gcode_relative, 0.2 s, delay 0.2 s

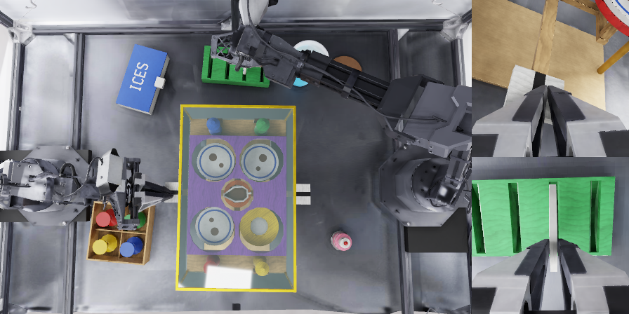R 309 -26 123, 29 1 -96, -9 -100 -4, 6. L -21 151 135, -6 -89 -46, -92 -13 37, 0. Camera -2 -7 865, 9 1 -100, 0 -100 -1

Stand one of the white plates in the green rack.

T1 G91 G1 X0.4 Y0.6 Z-5.7 A-0.1 B0.2 C0.4 S0.0
